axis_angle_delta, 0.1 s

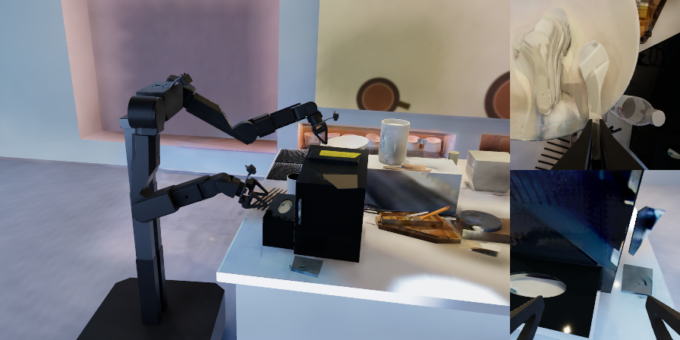R 442 -220 206, 93 3 -36, 3 -100 -1, 99. L 678 256 296, 43 -19 -88, 3 -97 22, 7. Camera 579 -1764 887, -10 93 -34, 99 11 0

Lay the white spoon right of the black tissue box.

right position: -0.1 0.1 -0.2; rotation: -0.03 1.00 0.01 0.1
left position: 0.3 0.0 1.4; rotation: 0.49 -0.87 0.03 1.9; gripper: 0.1
